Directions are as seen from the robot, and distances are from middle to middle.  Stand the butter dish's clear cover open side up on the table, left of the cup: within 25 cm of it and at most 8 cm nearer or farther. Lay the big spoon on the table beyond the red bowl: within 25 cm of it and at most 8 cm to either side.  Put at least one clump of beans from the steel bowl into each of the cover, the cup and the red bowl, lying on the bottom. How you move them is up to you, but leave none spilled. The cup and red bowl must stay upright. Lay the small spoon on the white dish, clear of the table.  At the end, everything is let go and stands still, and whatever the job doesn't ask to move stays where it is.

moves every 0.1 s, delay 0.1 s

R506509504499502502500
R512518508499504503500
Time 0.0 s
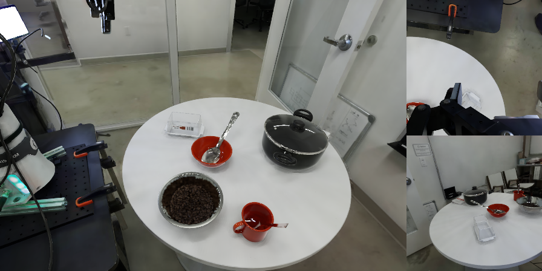C540 R434541411474596510446477581089e356465332

R520529513498506505500
R526537517497509507500
R528541519497510508500
R523530515498508507500
R524528516498508507500
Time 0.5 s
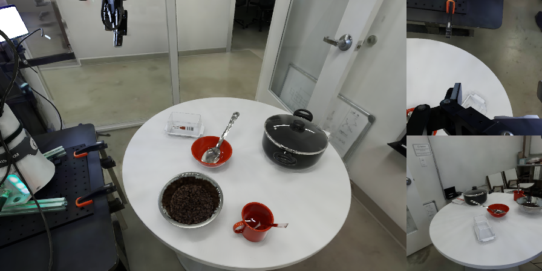C540 R440552414470595508451477584089e365462338

R526527517498509506500
R529531519498511507500
R524526516498509506500
R526529516498509507500
R527531518498509507500
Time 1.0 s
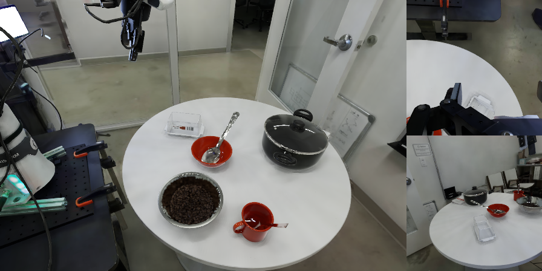C540 R447563419464593508460477589089e378460348

R530534519497510507500
R525528516497509506500
R526530517497509506500
R527531518497510507500
R530534520497510507500
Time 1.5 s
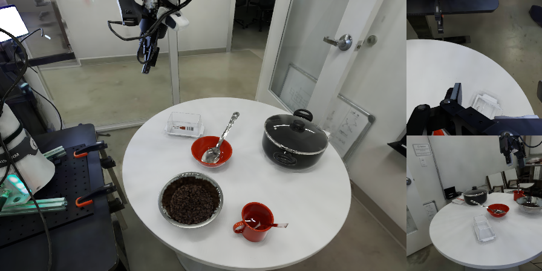C540 R455574424459591507469478592089e393461357

R525529516497509506500
R527531517497509506500
R527533518496509507500
R530536520496510507500
R526530517497509506500
